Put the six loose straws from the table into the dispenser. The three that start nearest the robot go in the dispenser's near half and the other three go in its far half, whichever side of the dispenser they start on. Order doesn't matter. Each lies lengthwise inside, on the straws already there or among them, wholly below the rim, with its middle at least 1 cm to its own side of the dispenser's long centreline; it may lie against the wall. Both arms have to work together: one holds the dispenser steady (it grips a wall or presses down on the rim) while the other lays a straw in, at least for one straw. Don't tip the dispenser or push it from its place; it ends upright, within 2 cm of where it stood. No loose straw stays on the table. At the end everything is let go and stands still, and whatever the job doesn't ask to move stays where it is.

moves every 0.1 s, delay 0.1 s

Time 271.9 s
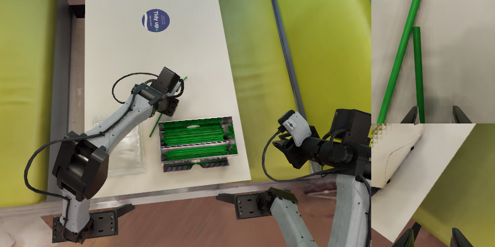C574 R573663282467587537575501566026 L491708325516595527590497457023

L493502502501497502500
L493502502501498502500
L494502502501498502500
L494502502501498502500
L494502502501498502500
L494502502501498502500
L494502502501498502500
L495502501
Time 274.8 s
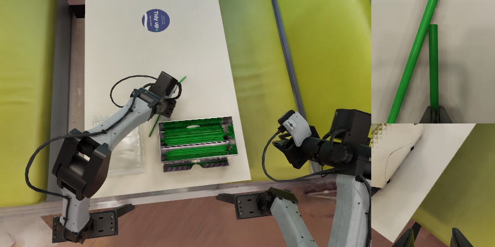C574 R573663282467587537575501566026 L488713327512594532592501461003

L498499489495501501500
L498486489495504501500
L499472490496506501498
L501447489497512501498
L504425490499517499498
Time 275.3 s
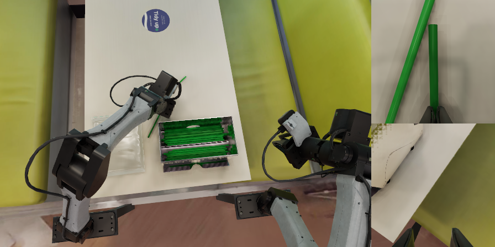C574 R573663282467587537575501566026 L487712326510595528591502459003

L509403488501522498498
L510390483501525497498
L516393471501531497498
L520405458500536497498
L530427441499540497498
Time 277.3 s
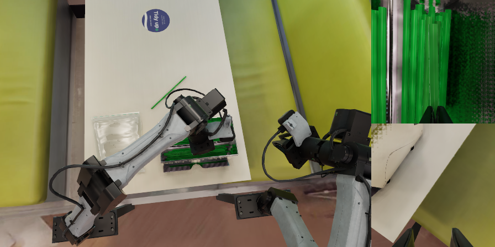C574 R573663282467587537575501566026 L525688279534590473515467407003

L508507490491504493498
L506502491493503494498
L504498491494503495498
L503496491495503496498
L503495492496503496498
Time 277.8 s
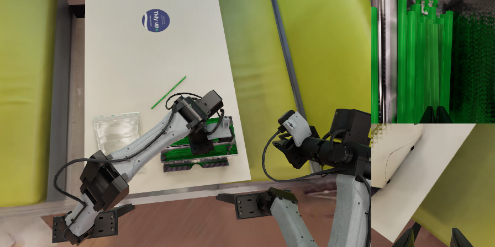C574 R573663282467587537575501566026 L526692279536587467513460409003

L502496492496503497498
L502496492496503497498
L502496492496503497498
L502496492496502497498
L502496492496502497498
L502496493496502498498
L501497494497502498498
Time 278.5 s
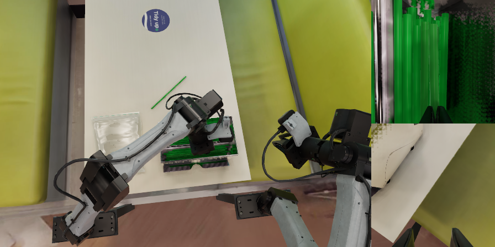C574 R573663282467587537575501566026 L526692278537586466512460409003

L501497494497502498498
L501496494497502498498
L501496494497502498498
L501496494497502498498
L501496495497501498498
L501496495497501498498
L501497495497501498498
L500497495497501499498
L500497495498501499498
L500497495498501499514
L500497495498501499511
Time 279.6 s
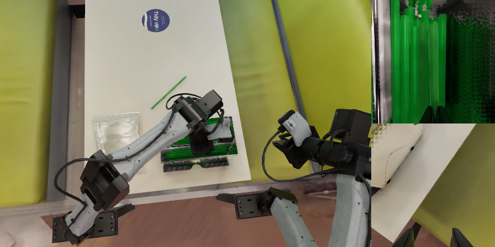C574 R573663282467587537575501566026 L527692278538586466511459410004

L500497495498501499508
L500497495497501499500
L500497495498501499500
L500497496
L500494496
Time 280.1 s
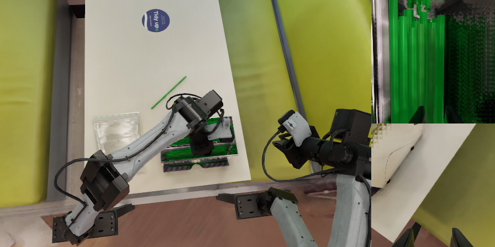C574 R573663282467587537575501566026 L527692278538586465511458410014

L500490496501501499500
L500477497505501498500
L500465498509500498500
L499445500516500498500
L498425502523499497500
L496414506527498496500
L490415510528496497500
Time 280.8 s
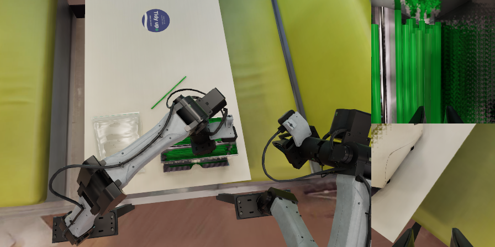C574 R573663282467587537575501566026 L527682279539589476510470405014

L479435525524490500500
L470454538520485503500
L460475553514479505500
L453484568512473504500
L451492576510470503500
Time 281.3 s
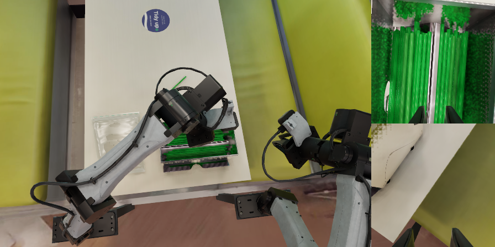C574 R573663282467587537575501566026 L520664291539592502522493403014

L455498576509470503500
L467511572508474501505
L477526569506477501505
L485544563504481500509
L491556561504484500507
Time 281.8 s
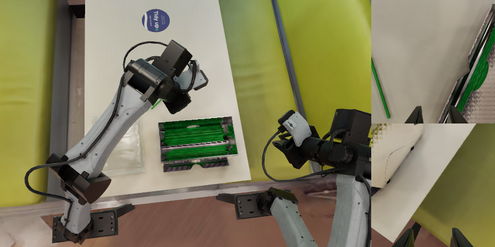C574 R573663282467587537575501566026 L503669318532593519553499415020

L494561560505485500506
L496561562507486500500
L496556559509487501500
L494552555509487501500
L495540544509489501500
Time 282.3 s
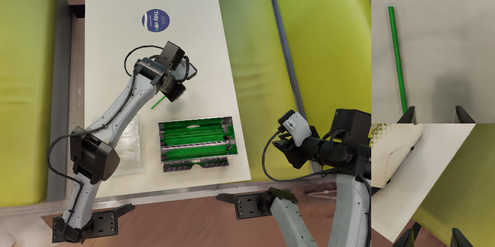C574 R573663282467587537575501566026 L499697337525594523566501425026

L497529535509491500500
L500513525508494499500
L501504518507496499500
L501501513506497500500
L499501510504497500500
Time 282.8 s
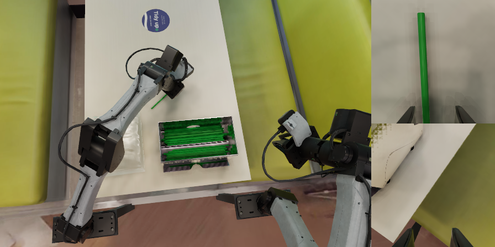C574 R573663282467587537575501566026 L498708345524593529570504429026

L498502507503497501500
L498502507503497501500
L498502506502497501500
L498502506502497501500
L498501506502497501500
